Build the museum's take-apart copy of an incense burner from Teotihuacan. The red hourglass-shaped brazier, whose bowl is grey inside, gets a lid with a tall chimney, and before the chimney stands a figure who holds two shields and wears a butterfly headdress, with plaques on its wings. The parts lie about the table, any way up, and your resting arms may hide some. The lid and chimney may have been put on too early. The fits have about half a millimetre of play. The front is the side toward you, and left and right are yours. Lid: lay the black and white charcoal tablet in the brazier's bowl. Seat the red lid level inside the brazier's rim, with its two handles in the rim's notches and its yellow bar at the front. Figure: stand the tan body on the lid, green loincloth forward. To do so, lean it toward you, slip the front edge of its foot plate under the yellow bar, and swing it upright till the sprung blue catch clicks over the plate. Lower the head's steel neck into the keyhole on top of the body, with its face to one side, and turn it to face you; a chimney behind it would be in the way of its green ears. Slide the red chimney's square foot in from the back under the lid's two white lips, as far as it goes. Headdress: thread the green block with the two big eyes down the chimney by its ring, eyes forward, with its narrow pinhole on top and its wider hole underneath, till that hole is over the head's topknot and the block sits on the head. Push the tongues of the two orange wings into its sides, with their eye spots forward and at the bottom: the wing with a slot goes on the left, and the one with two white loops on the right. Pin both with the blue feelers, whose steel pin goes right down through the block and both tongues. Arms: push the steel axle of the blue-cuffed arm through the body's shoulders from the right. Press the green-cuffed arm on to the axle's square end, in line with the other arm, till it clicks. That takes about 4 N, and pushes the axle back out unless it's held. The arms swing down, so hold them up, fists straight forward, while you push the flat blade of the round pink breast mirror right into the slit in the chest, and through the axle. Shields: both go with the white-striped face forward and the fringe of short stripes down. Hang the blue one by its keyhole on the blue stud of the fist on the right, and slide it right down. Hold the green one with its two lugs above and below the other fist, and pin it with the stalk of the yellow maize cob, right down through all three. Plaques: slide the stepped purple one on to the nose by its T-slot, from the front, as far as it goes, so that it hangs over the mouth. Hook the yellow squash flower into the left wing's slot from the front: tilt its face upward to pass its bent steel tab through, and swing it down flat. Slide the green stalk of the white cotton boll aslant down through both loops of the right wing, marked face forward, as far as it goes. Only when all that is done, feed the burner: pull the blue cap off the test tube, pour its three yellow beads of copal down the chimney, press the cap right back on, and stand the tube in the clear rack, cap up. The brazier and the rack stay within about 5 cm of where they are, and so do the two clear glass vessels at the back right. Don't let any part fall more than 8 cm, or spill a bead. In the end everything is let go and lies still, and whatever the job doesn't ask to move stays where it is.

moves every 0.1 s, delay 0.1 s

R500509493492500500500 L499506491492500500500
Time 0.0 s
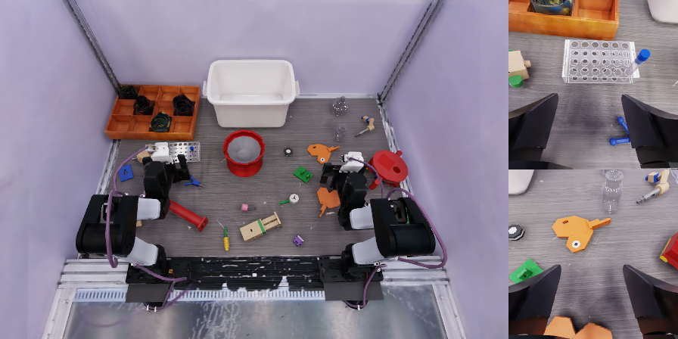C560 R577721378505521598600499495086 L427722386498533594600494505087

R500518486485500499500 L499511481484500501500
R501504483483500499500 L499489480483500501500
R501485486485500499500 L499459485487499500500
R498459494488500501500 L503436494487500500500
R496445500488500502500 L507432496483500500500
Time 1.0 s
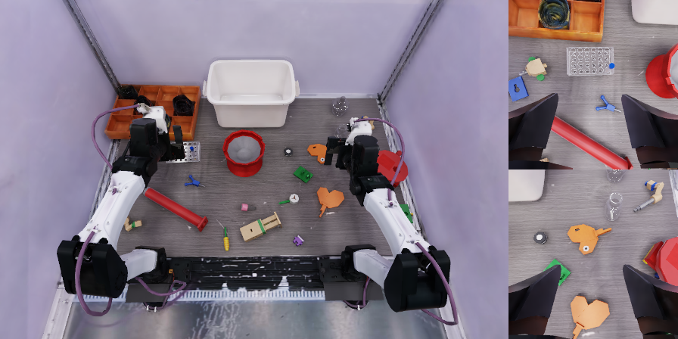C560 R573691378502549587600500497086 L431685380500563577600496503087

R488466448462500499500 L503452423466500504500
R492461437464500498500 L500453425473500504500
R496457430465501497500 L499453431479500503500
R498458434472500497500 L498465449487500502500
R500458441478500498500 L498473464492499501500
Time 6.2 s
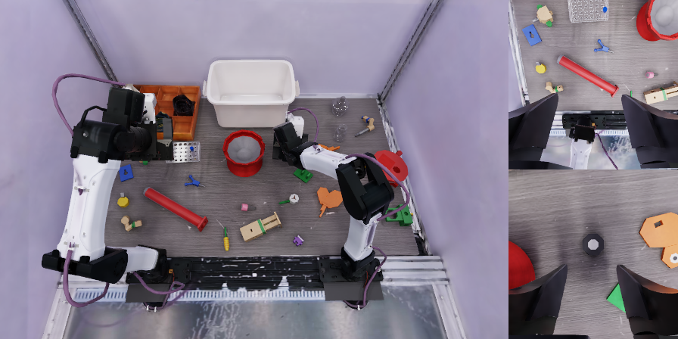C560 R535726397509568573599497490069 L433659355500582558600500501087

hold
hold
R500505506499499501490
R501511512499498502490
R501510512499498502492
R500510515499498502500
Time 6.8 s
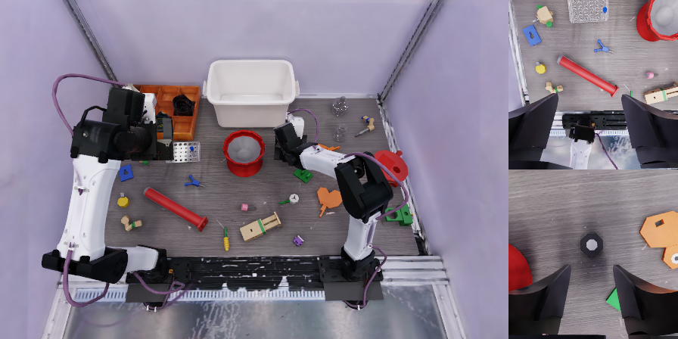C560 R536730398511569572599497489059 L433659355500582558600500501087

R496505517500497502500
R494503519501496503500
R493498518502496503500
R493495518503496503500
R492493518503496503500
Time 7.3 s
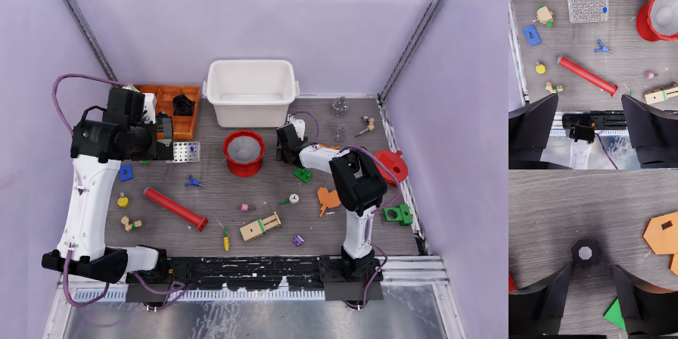C560 R538734400511570570599497488059 L433659355500582558600500501087

R492496518502496502500
R493496517502496502500
R495498516502496502500
R495500514501496501500
R496500512500496501500
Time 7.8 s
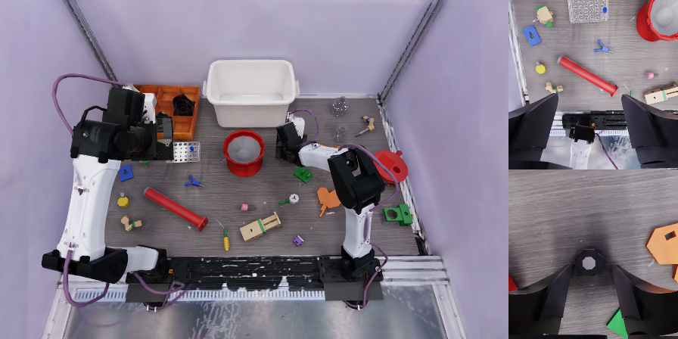C560 R537735403509569572599498488058 L433659355500582558600500501087

R495500510500496501500
R496500506499496500500
R496500505499497500500
R496500505499497500500
R496500505499497500500
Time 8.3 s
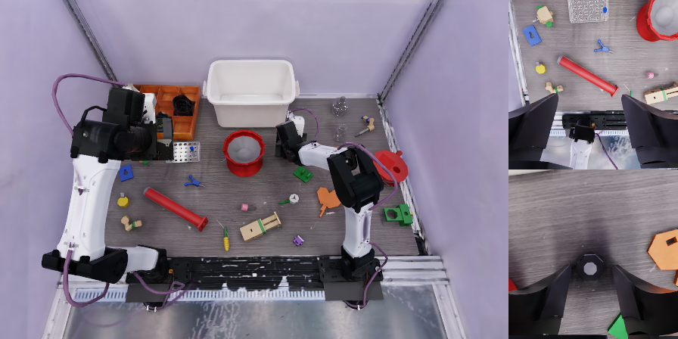C560 R537735405509568572599499489058 L433659355500582558600500501087

R497500504499497500500
hold
hold
hold
hold
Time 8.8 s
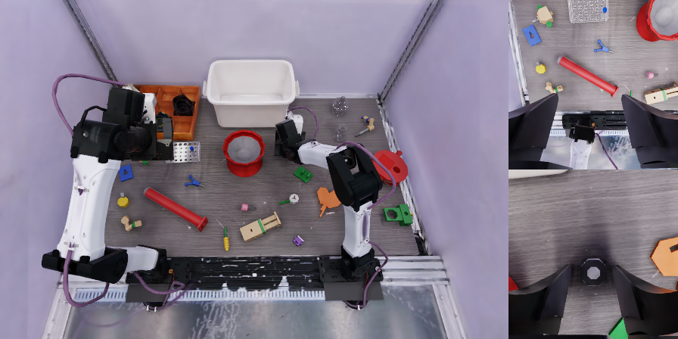C560 R536735406507569572600499492058 L433659355500582558600500501087

hold
R500500499500500500460
R500500499500500500460
R500500499500500500471
R500500499500500500486
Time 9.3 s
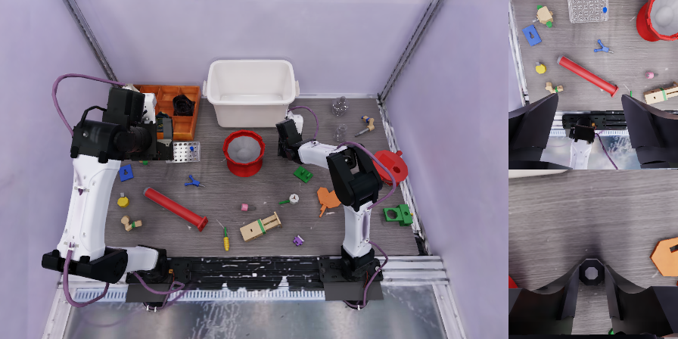C560 R536735406507569572600499492033 L433659355500582558600500501087

R500500499500500500486
R500500499500500500486
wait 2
R500493499
R500485499
R500474499
R501463499
R500457501
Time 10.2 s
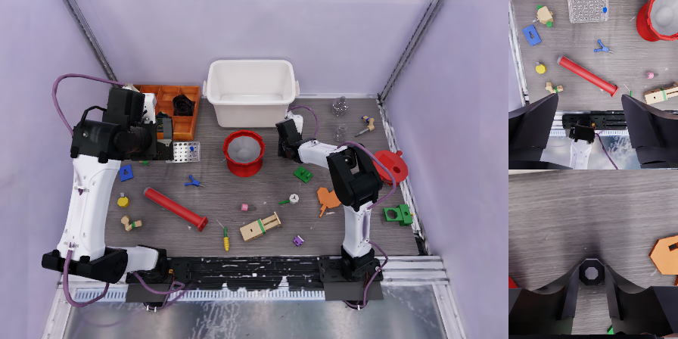C560 R536734405508572569600497492033 L433659355500582558600500501087

R499452504504500502490
R498457506505501503490
R498466505505501503490
R499474504505501502490
R498478504505501502490
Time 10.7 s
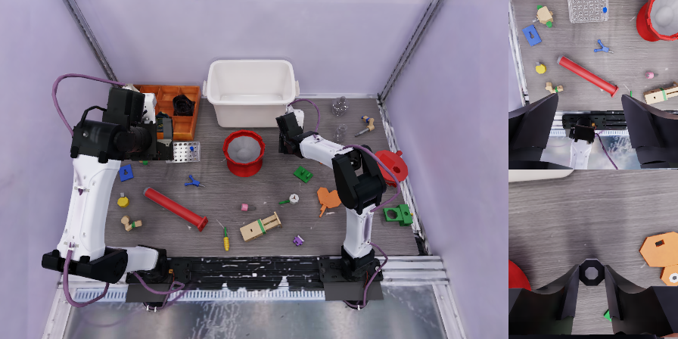C560 R537728404508573568600496492033 L433659355500582558600500501087

R498477506506501503490
R497476506506501503490
R497477506506501503490
R498482506505500502490
R498490505503500501490
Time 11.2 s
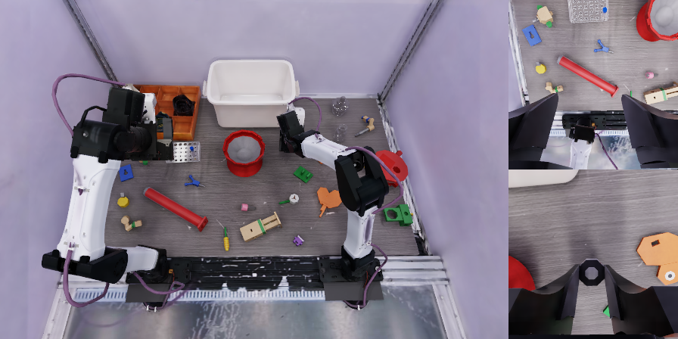C560 R536723405507570571600498492033 L433659355500582558600500501087

R499498503
R500502502
R500503501
R500503501
R500503501
R500503501
R500503501
R500503501
R500503501
R500503501
R500503500
R500503500
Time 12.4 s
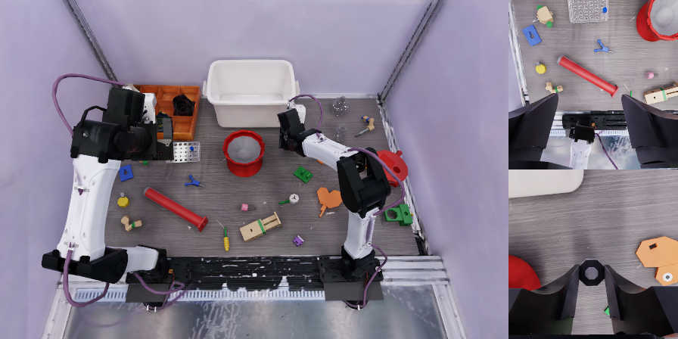C560 R536721406506569572600499492033 L433659355500582558600500501087

R500504500
R496500492496497498490
R491496483492493497490
R480478477492488496490
R470464471491484496490
R450454471494479498490
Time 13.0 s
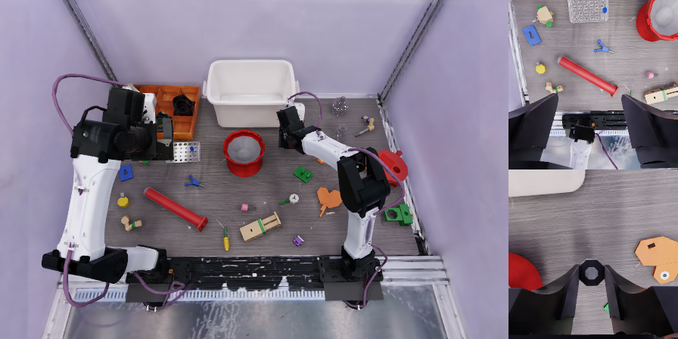C560 R534719405506571570600497495033 L433659355500582558600500501087

R436448474496477499490
R428456476497477500490
R425470477496477499490
R425490479496479498490
R428505480495481497490
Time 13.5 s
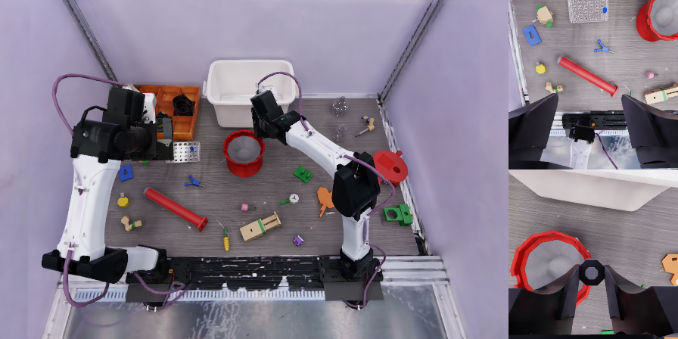C560 R504696403484566573598501521033 L433659355500582558600500501087

R450520481495486496490
R471525483495490497490
R493526485495494496490
R501526488495496496490
R503524489495496496490
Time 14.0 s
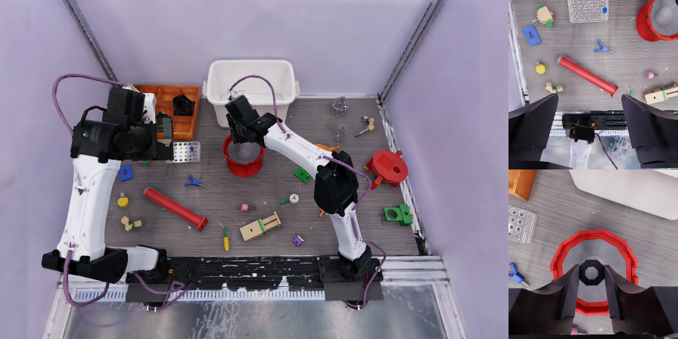C560 R491701400478568570595500531033 L433659355500582558600500501087

R503519490496496497490
R501514492497496498490
R501513492497496498490
R501511492497497498490
R501511492497497498490
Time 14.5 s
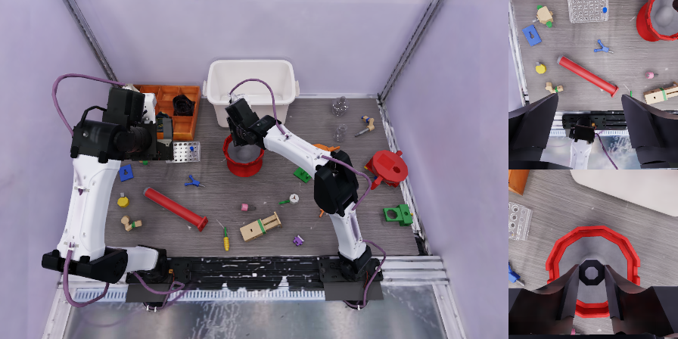C560 R491703400478569569595499532033 L433659355500582558600500501087

R501509492497497498490
R501505494498498499490
R500500497
R500498498
R500497499
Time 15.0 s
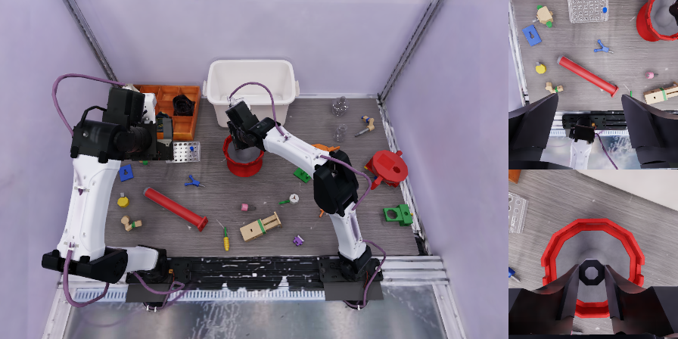C560 R491707398478572566594498534033 L433659355500582558600500501087

R500497499
R500497499
R500497499
R500497499
R500497499
R500497500
R500497500
R502505500
R503512501
R503519501
R501517503
R499511506502500502490
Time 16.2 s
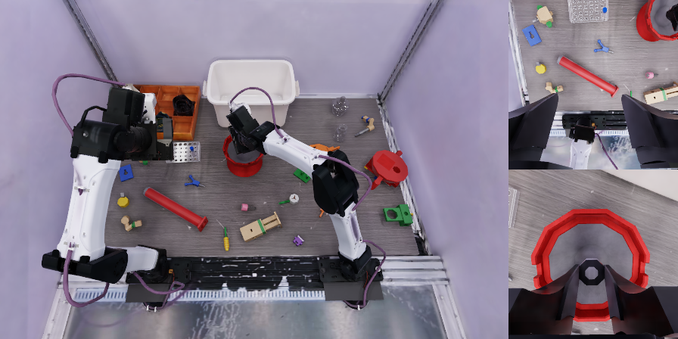C560 R493713396479574564594497534033 L433659355500582558600500501087

R498507507503501503490
R498504508503500503490
R499507507502500502490
R499506506
R498506506
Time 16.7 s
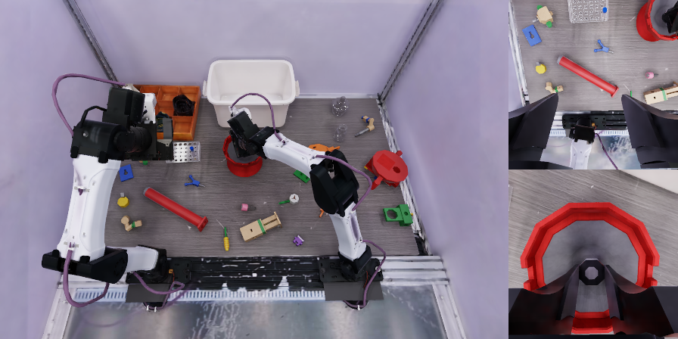C560 R493716396478573565594498534033 L433659355500582558600500501087

R499508506
R500509505
R500507505
R500506505
R500505505
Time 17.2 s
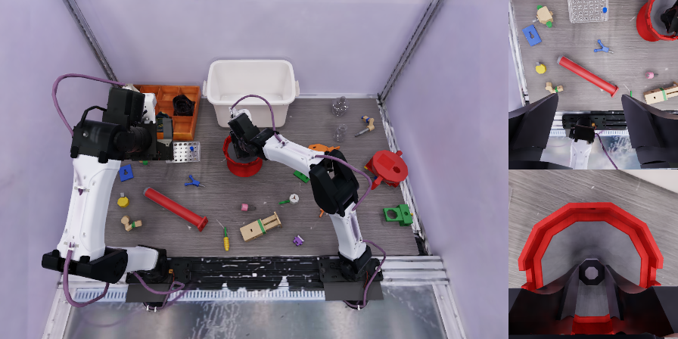C560 R492718397478572565594498534033 L433659355500582558600500501087

R500504505
R500505504
R501505504
R500505504
R500506502
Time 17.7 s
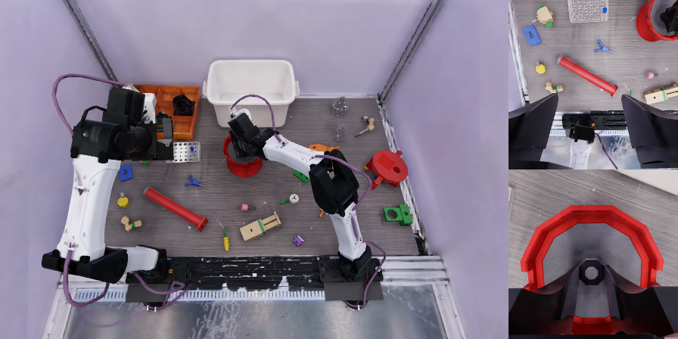C560 R492717397477571566594498535033 L433659355500582558600500501087

R500506501
R501506501
R501507500
R501507500
R501506500
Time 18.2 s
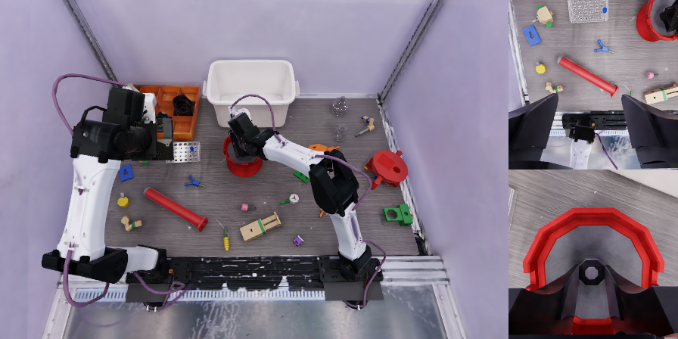C560 R491718397476571566594499535033 L433659355500582558600500501087

R501504500
hold
hold
hold
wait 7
R501499500500501500521
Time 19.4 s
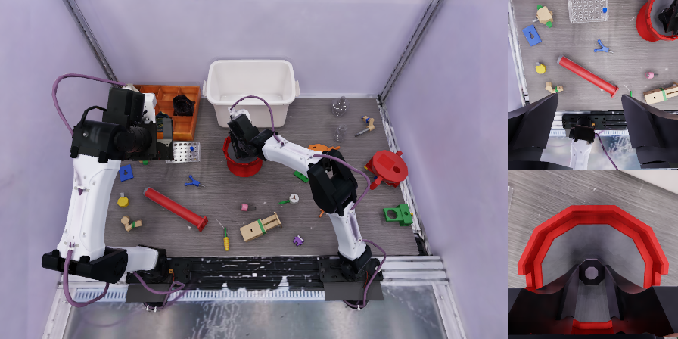C560 R492719397477572566594498535033 L433659355500582558600500501087

R501499500500501500521
R501499500500501500518
hold
hold
hold
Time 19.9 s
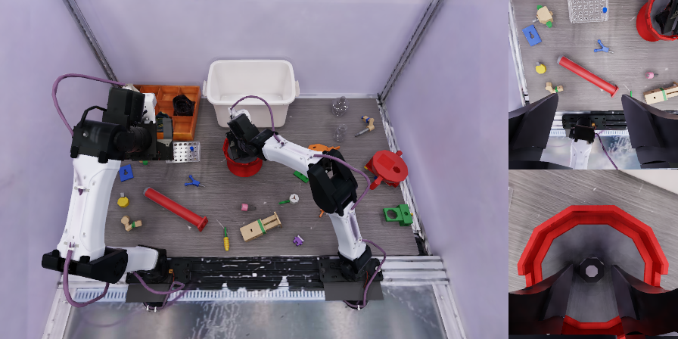C560 R492719397477572566594498535053 L433659355500582558600500501087

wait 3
R502496494
R503493488499500499500
R506485481
R508474476
R508453479508495499515 L512499505499493489500
R505439482514491498515 L524498510498485478500
R517432484522489493511 L539495522494477466500
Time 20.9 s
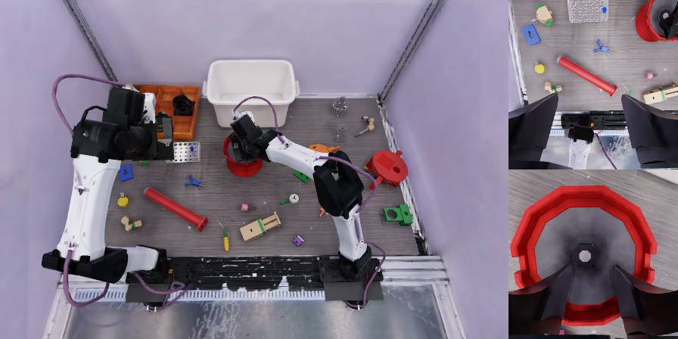C560 R496713392479572566594496535068 L435660355502583556600495505087

R531430486527490488500 L550489533492471458500
R555450495525497482500 L556485541490468453500
R570466508523504478500 L557485543486466451500
R577484516518510475500 L554483544483465451500
R584497518514514473500 L552480546481464452500
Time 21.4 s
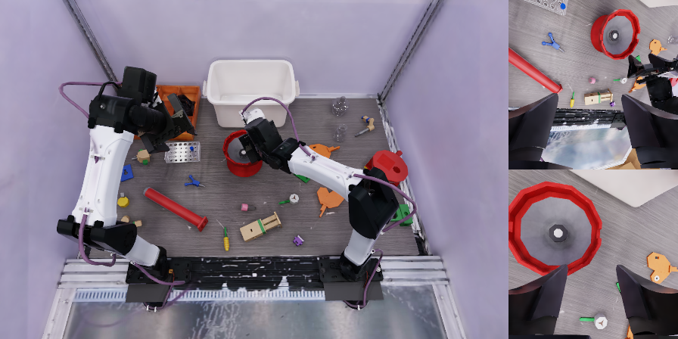C560 R515699388489559580589470535068 L453658370524584548578454542087

R587498514511516471500 L548480546478465453500
R586493507511516471500 L546481545475466454500
R584486500510516471500 L539485543475470459500
R584484495509516471500 L533488541476473463500
R584482491508518471500 L522492531482480473500
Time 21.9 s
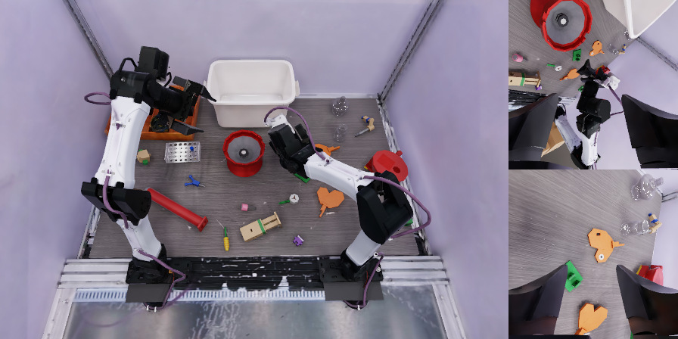C560 R547703389526552581577438516068 L469656389547580538529445579087

R583482487508518470500 L514493523487486481500
R578489485506519470500 L508491513494492488500
R574496484504519471500 L504489506498496492500
R562503486503518474500 L502492501499498495500
R553509487501517476500 L501493500499499496500
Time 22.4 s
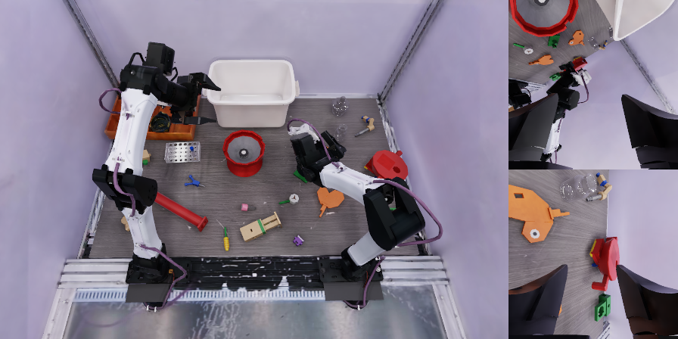C560 R577704382559537572552415501068 L472656395553577536512452587087

R542514487499514479500 L501493500500499497500
R535520486496512481500 L500494500
R530518485496511484500 L500495500
R526513485497510486500 L500496500
R521508487498509488500 L500496500
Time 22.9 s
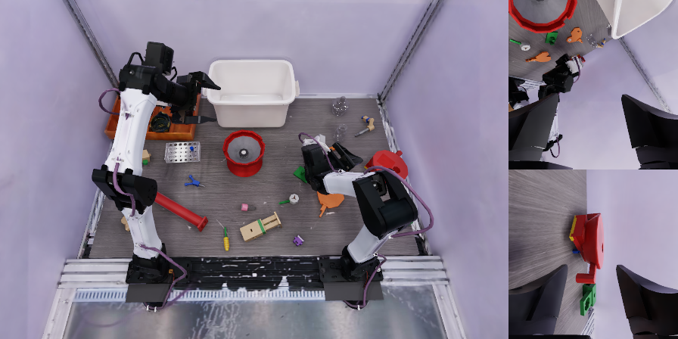C560 R590713376575527561533406501068 L472655395554576536510452587087

R519506487498508489500 L501498499
R516505488498507490500
R515505487498507491500
R514504487498506492500
R513504487498506492500
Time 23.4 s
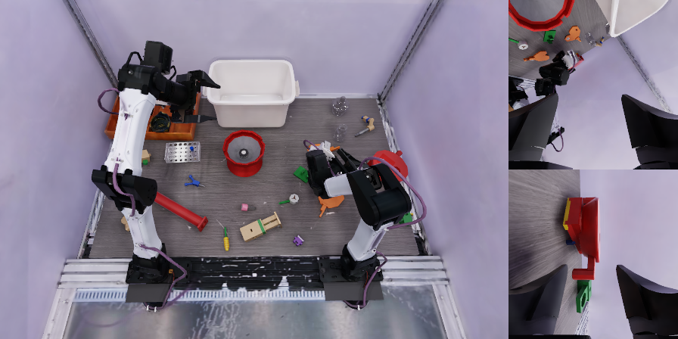C560 R596716372581521554524403502068 L473654395555575536509451587087

R512503489498505493500
R511503491498504493500
R512501498499502495500
R514500504500501496500
R517502504499502497500
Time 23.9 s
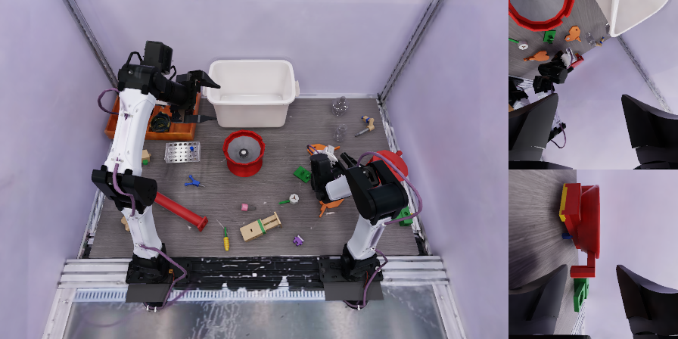C560 R600718369585518550519402504068 L473654395555575536509451587087

R519506502497502498500
R513507501497501499500
R506506501497499499500
R500504502498498500500
R498503502499497500500
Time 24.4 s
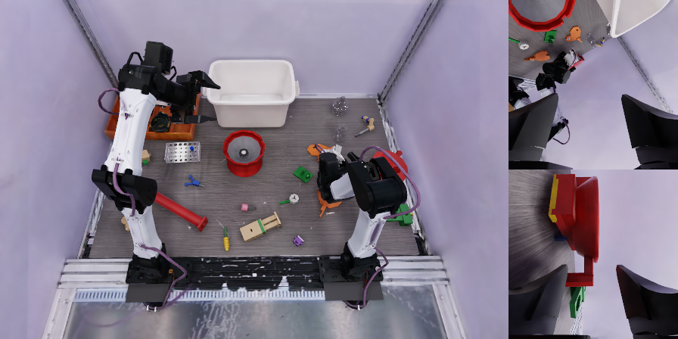C560 R605718369587517546517401504068 L472655395555576536509452587087

R498504501498497500500
R498504501498497500500
R498503501
R498502502
R498501501
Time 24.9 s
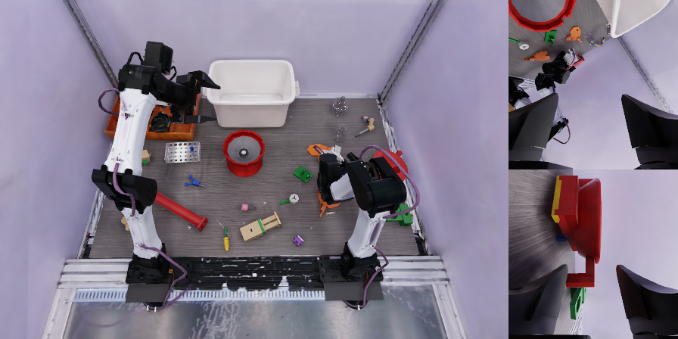C560 R605719369586517548517402506068 L472655395555576536509452587087

hold
hold
hold
R508504502500501500490
R514507505500500501490
R513507505500500501493
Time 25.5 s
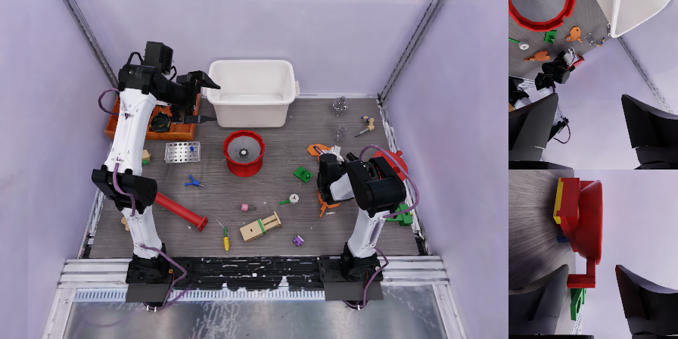C560 R606720370586518548517402507059 L472655395555575536509452587087

R515504506
R513501508
R513501509
R510500507
R508498508
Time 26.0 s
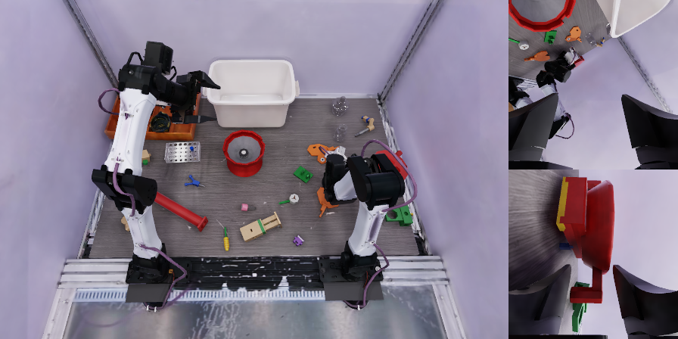C560 R611723371586519547518402508058 L472655395555576536509452587087

R507497509
R509498509
R508498508
R507497509
R507496511503500500500
